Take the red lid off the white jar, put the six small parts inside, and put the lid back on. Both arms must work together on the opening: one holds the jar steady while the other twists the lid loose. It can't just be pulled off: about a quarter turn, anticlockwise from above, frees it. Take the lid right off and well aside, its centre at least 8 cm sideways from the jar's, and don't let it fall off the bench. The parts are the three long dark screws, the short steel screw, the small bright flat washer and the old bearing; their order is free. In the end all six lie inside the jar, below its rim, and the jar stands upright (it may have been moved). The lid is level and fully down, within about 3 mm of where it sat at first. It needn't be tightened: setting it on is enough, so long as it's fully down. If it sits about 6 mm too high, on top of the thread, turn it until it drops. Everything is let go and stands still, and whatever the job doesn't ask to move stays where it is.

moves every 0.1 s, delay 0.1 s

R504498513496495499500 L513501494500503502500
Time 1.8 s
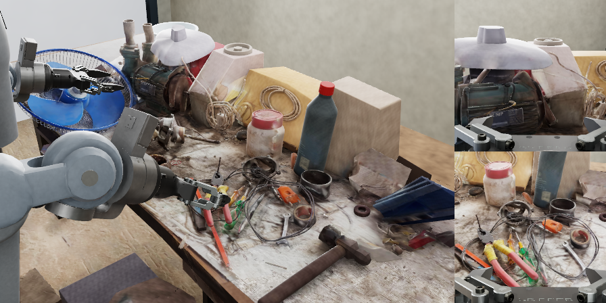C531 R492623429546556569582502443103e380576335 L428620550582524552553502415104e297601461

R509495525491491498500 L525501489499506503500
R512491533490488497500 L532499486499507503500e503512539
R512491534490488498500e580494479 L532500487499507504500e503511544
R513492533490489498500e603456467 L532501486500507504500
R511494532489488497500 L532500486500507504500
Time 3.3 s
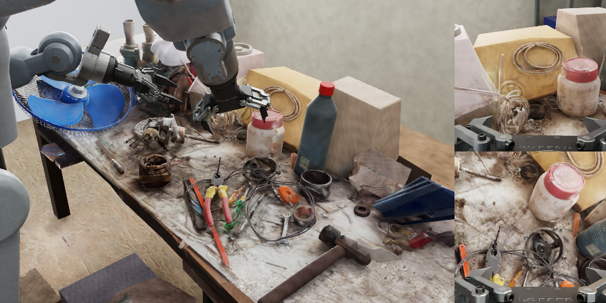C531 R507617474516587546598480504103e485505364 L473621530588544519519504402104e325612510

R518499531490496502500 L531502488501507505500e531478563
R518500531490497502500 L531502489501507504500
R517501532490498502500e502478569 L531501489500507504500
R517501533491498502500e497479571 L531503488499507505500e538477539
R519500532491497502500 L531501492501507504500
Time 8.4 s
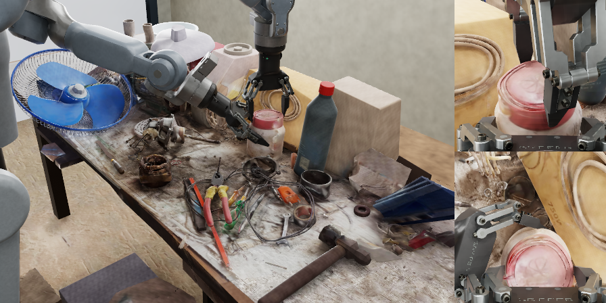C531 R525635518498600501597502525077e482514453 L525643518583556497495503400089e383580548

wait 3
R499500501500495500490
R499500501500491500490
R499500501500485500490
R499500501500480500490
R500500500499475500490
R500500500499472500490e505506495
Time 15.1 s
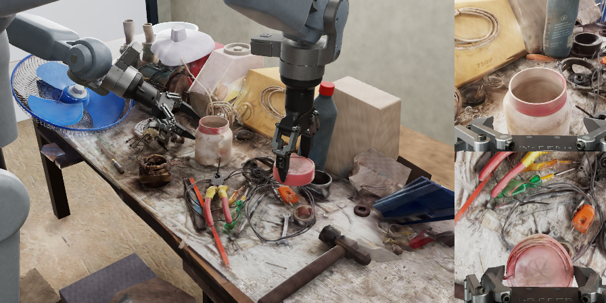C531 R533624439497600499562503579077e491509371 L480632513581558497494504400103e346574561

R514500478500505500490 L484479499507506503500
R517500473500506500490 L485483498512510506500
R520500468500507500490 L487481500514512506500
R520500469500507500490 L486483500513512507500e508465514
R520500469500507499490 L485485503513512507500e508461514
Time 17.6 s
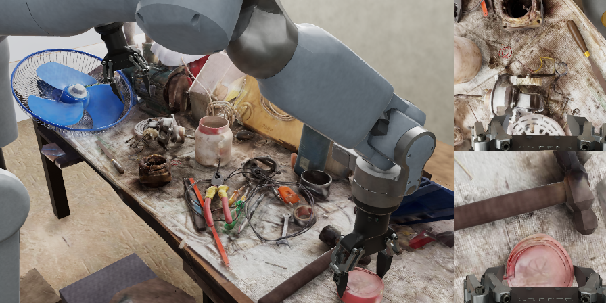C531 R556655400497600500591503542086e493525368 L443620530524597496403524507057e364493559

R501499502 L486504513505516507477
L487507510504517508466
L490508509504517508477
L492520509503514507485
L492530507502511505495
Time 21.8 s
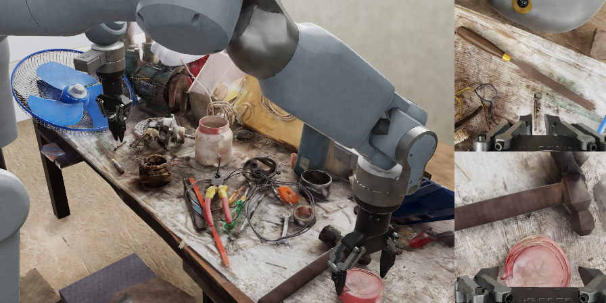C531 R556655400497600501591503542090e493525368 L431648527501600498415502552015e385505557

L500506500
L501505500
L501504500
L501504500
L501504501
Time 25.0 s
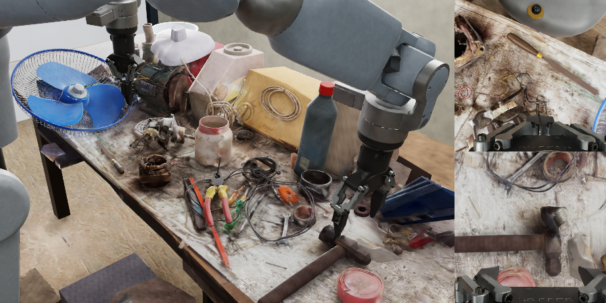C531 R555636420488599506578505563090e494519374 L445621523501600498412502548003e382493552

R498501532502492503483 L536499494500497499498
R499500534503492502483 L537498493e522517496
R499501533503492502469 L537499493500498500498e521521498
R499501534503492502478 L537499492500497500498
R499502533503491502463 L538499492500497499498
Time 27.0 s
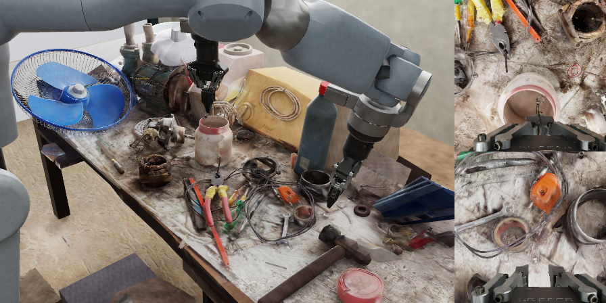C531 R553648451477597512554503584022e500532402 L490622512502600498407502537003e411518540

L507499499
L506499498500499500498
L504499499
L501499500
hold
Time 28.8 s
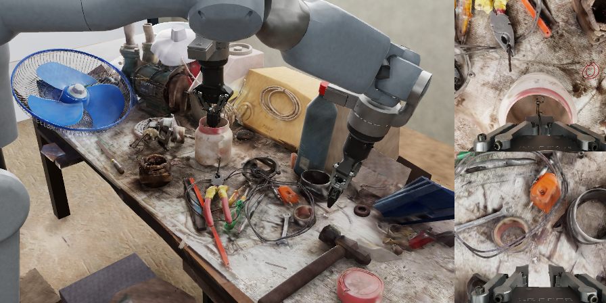C531 R553648451477597512554503584022e500532402 L493636512502600498407502536003e414531539

L501508500e500513500
L501508501e499514501
L500508499
L500507501
L501504501500500500514
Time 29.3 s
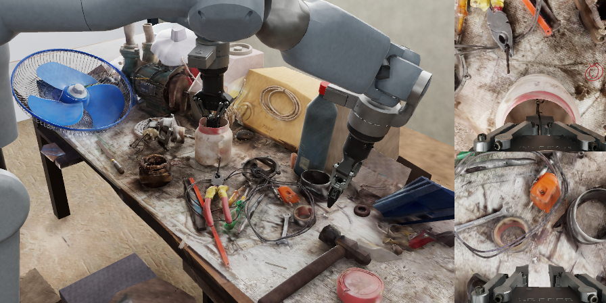C531 R553648451477597512554503584022e500532402 L493640512502600498407502536003e414535539

L501502501500500500508
L501500500501501500506
hold
hold
hold
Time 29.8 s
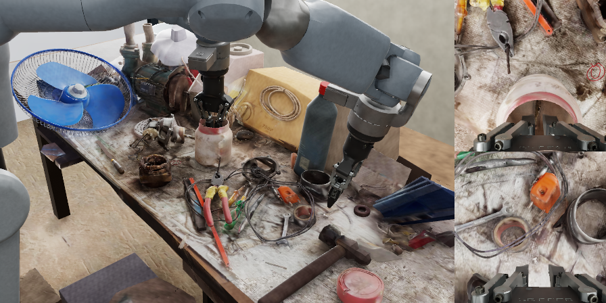C531 R553648451477597512554503584022e500532402 L493641512502600498407502536011e414536539

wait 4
R499503500500495500500
R498505500500490500500
R498507500500488500500
R499507498500489500500
R500507498499489500500
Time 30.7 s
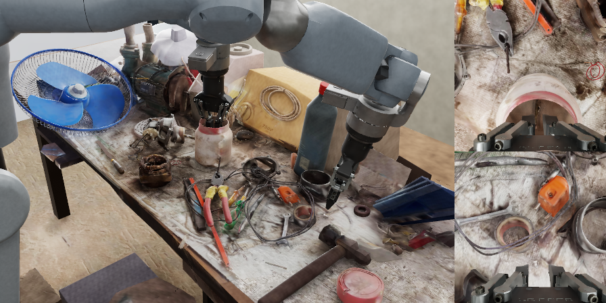C531 R552650452476597509542502591022e500534404 L493641512502600499407502537011e414536539

R500507498499489500500
R499507499500491500500
R499507498500493500500
R499507498499494500500
R498506502501497501500
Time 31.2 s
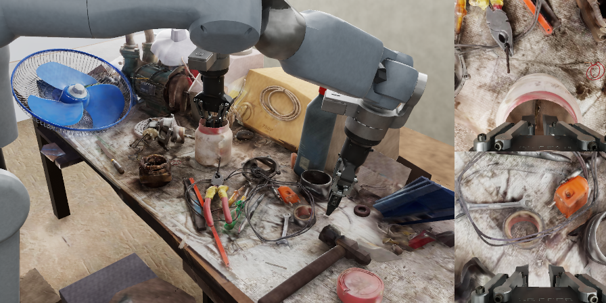C531 R552653451475597503525504597022e500539407 L493641512502600499407502537011e414536539

R498506502e498519493
R498505500
R498504499
R500504498
R500505498
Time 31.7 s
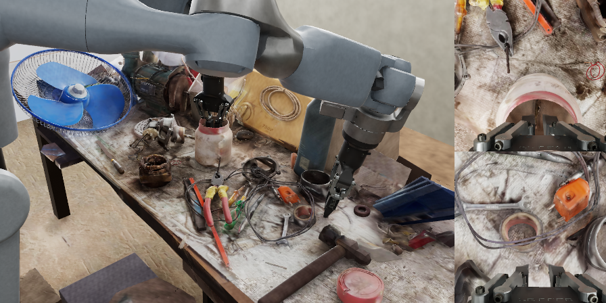C531 R551655452475597504524502597022e499546404 L493641512502600499407502537011e414536539

R499505498
R499505499
R499505499
R498505499
R498505499
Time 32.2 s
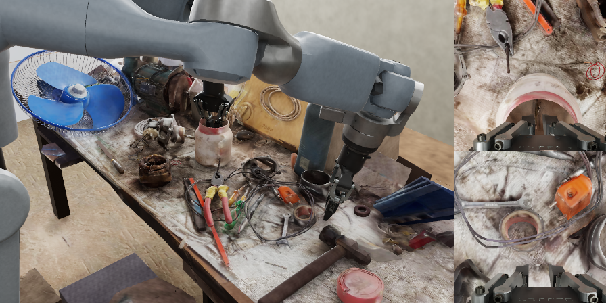C531 R551657452475597504524502597022e499548404 L493641512502600499407502537011e414536539

R500500500
hold
hold
hold
R500502499500500500494
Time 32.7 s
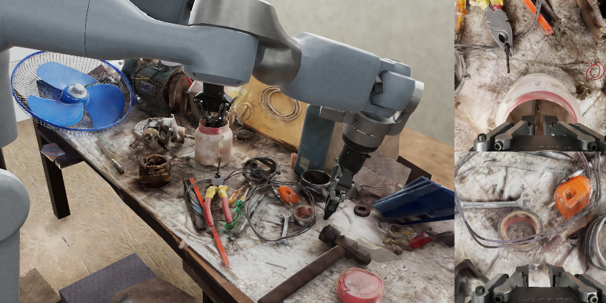C531 R551656452475597504524502597022e499549404 L493641512502600499407502537011e414536539

R500502498500500500494
R500502498500500500480e501494502
R500502498500500500483e501493502
R500501498499500500491
R499501500500500501492
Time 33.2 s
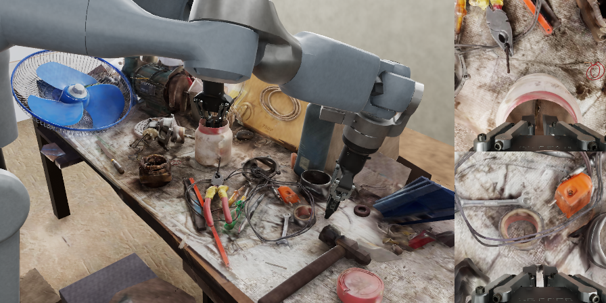C531 R552657452475597504524502597008e499548404 L493641512502600499407502537011e414536539

R499501500500500500492
R499501498500500500492
R499501498
hold
hold
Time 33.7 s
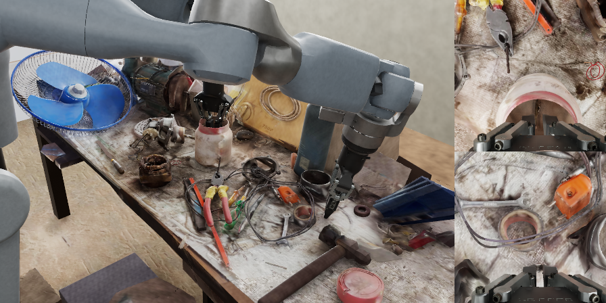C531 R552657452475597504524502597008e499547403 L493641512502600499407502537011e414535539

R500477499 L500478500
R500454499500498499492 L500455500
R501440504501498498492 L501442501
R496441507501497499492e502460483 L497445501
R489453511501497499492e500463488 L486465504499500499500
R486464511499497497492 L478482507499500498500
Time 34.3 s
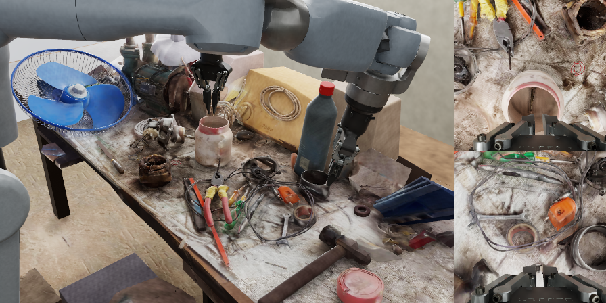C531 R551632453477597504522501598008e500534395 L491618514502600499407503537011e409524544

R485481509 L479496505
R481488514500497499492 L478499503499500499500
R477491516500497498492 L473502506499500498500
R472493522500496498492e498482499 L467503512499500498500
R470497523500496498492e499481503 L466503508
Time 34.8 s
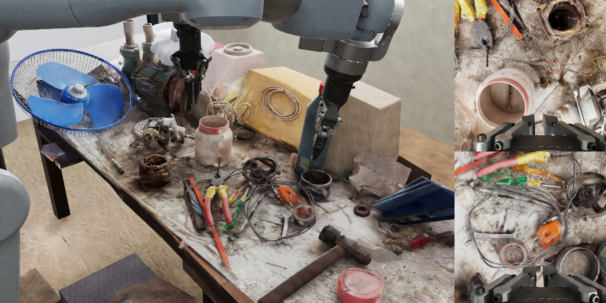C531 R543625460480598503519501598008e499526391 L480617518505600497407505536011e398520552

R470499521499496498492 L466503508499501498500
R470500521499496498492 L467503508
R470500523500496498492 L466503508499500498500e467491515
R471500524500496498492 L467502507e467492514
R472500524500497498492e499487515 L466502509499500499500
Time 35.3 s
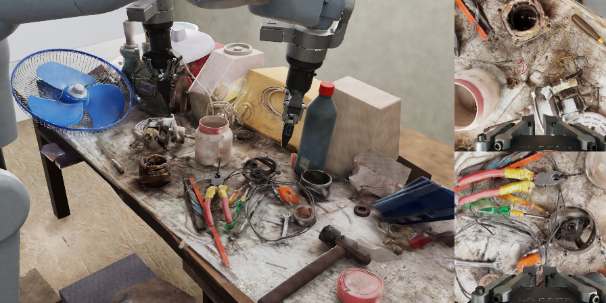C531 R529625471484599501514501599008e499521394 L463619524508600496407509536011e382518562

R472500526500497498492e499486518 L467503508
R473500524499496498492 L467504509499500498500
R473500525499496498492 L467504508
R474501525499496498492 L467510508499500498505
R475500526500496497492 L471514506499501498505
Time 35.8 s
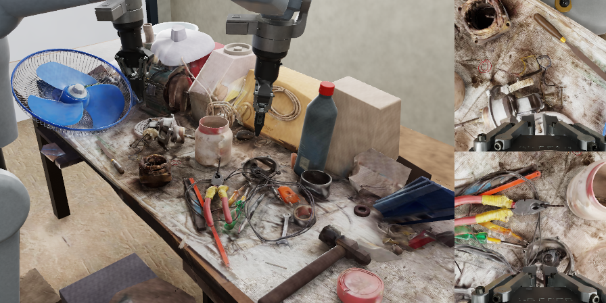C531 R515625485489599500508501600008e499516404 L446621530511599495407512535012e364518568

R476501527500496497492 L476523504
R476501527499496498492 L482529502
R477501528499496498492e496493529 L489533500e494522504
R477502526499497498492e495493529 L495534499499499499500e499524503
R481501524499497497492 L499533498
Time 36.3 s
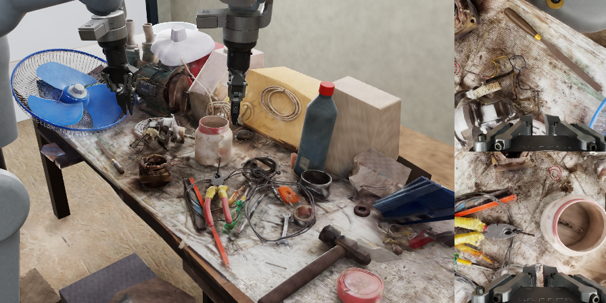C531 R504625498493600498502502600008e498515415 L438633532512599495408513536015e357524570

R483501520500498498492 L499528501
R486500517500498499492 L499522500
R492501509 L500512500
R493501508 L500505500
R495501507500500499492
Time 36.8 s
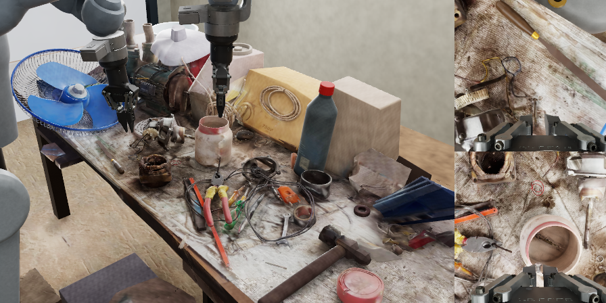C531 R497625506496600498498502600008e496514424 L438644531513599494408514536015e359530570

R493501509
R494501507
R495501506499499499492
R496501505
R496501504
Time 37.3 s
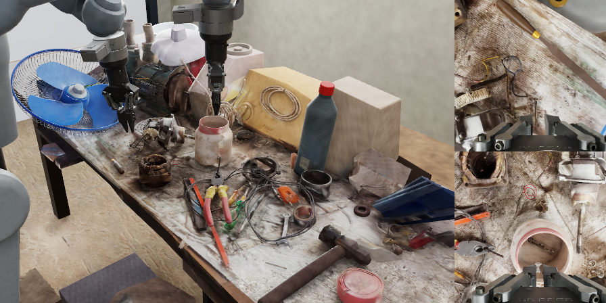C531 R494625510497600497497503600008e495514428 L438644531513599494407514535015e359530570

R497501504
R496501504
R497501502
hold
hold
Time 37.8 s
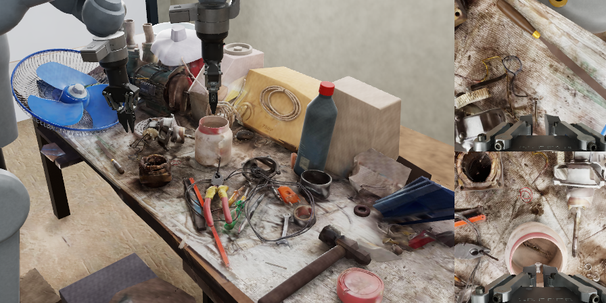C531 R493626511498600497497503600008e494515430 L438644531513599494407514535015e359530570

hold
R500511499
R500522499500499500492
R500529498
R499527499
R500522500
R501513500
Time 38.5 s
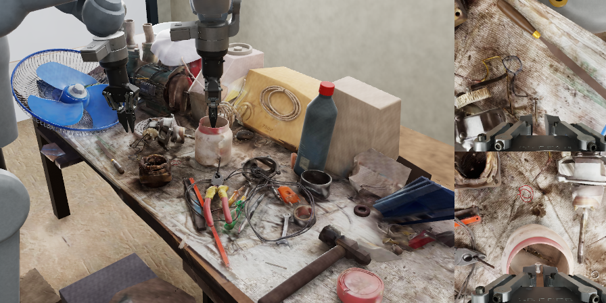C531 R493636511497600497497503600008e494519432 L438644531513599494407514535015e359530570

R501510500
R501511500
R500512499
R501510500
R501507501
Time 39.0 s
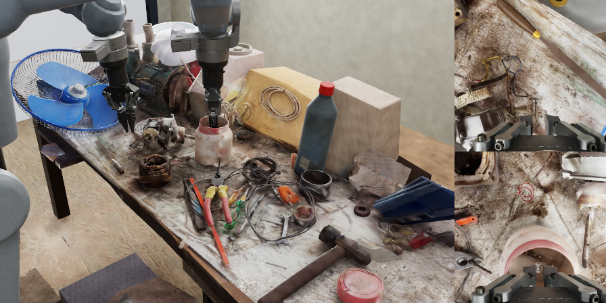C531 R493642511497600497497503600008e494523433 L438644531513599494407514535015e359530570

R500507500
R500507500
R500507499
R501506500e502508497
R501503500500500499514e502507497
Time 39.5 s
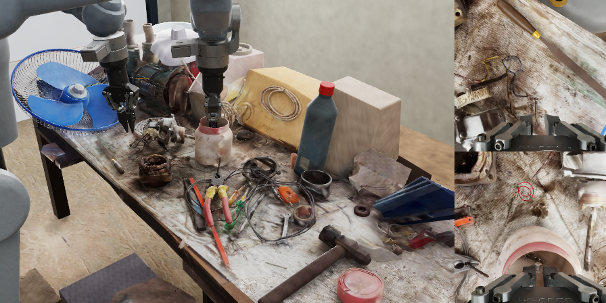C531 R493645511498600497496503600008e494525434 L438644531513599494407514535015e359530570

R500501500501501500508
R500500500501500500506
hold
hold
hold
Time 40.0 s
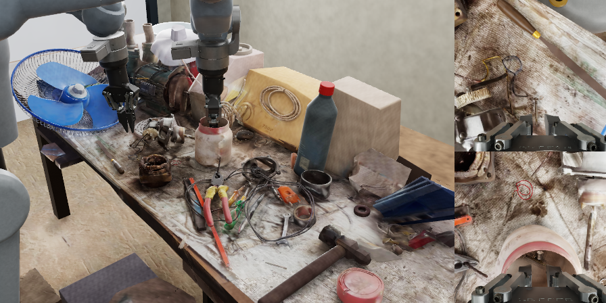C531 R493645511498600498497502600016e495526433 L438644531513599494407514535015e359530570

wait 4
L500503500
L500506500500499500500
L500506500
L499506500500499500500
L500507500500498500500
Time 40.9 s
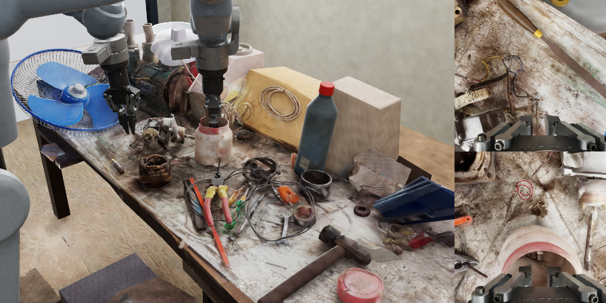C531 R493645511498600498497502600016e495526433 L438645531514599494407515534015e360531570

L498507500
L499507499
L499507499
L499506500500499501500
L499506501
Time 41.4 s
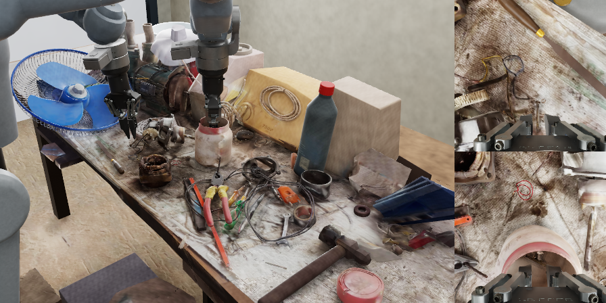C531 R493645511498600498497502600016e495526433 L439649531513599495407515532015e361533570

L500506500
L499506500
L499505500
L499505500
L499505500
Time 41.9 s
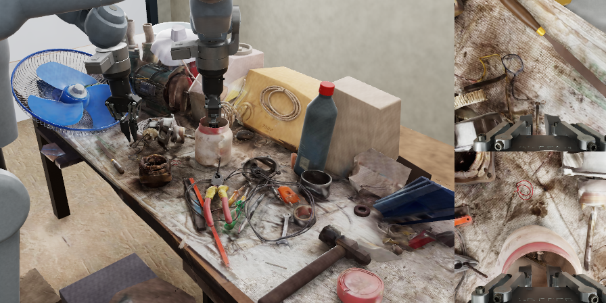C531 R493645511498600498497502600016e495526433 L439651531513599495406514532015e362534570

L499505501
L499505500
L500500500
L500500500
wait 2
L499501500500500500494
L499502500500500500494
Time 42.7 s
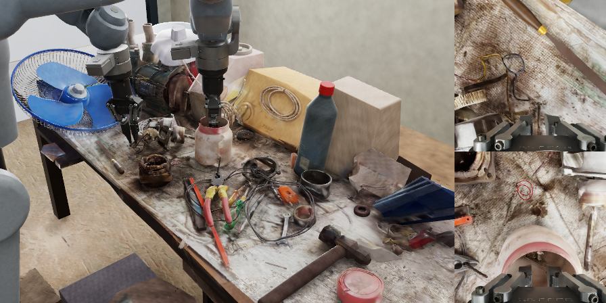C531 R493645511498600498497502600016e495526433 L439652531513599495406514532014e363534569

L499503500500500500487
L499503500500500500491
L499502500
hold
L499501500
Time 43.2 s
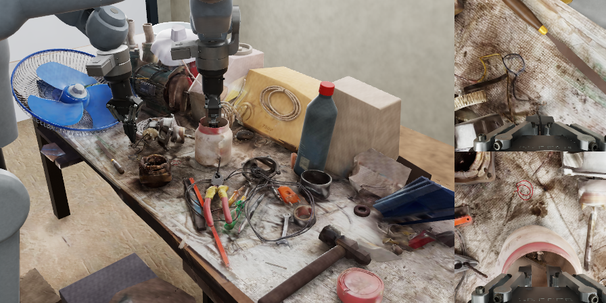C531 R493645511498600498497502600016e495525432 L440652531514599495406515532003e362533569

L498501500
L498501500
L499501500
L499501500
L498501500
L498501500
L498501500
L499501500
L499501500
R500476500 L499478500
R500453500 L499454500
R504439502 L506438500501501500498
R505443498 L507438497
R511463488500503500500 L514451494e500487499
R517481482501505499500 L520463493500501500498e510494498
